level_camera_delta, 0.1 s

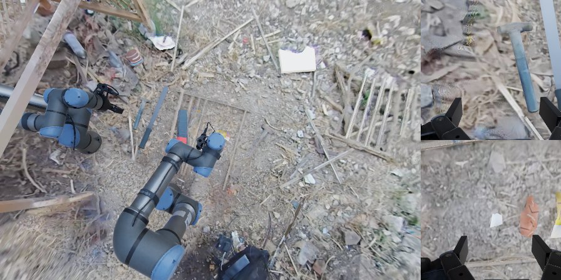R 31 1167 176, 0 100 0, 38 0 93, 74. L -527 1111 424, 12 97 23, 89 0 -46, 88. Camera 1294, 0 98 21, 100 0 0

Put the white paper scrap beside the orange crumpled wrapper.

R501474500500500500513 L500500500500500500499
